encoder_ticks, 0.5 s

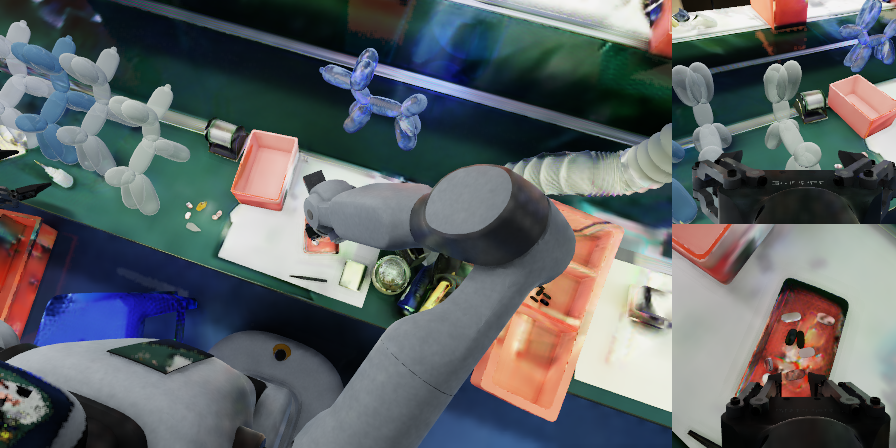R joints -138 -75 64 103 133 -24 19, 426 -71 21, 13 12 -98, 67 -74 0, 28. L joints 143 -54 -113 -122 -51 34 51, 296 463 275, 75 -29 -60, -37 -93 -2, 102. Camera 144 -198 966, 31 11 -94, 33 -95 0
480,1195,2781,3217,3567,1770,2262,28,3675,1437,762,656,1465,2434,2632,102

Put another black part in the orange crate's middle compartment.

543,1201,2803,3224,3598,1714,2250,30,3675,1437,762,656,1465,2434,2632,102
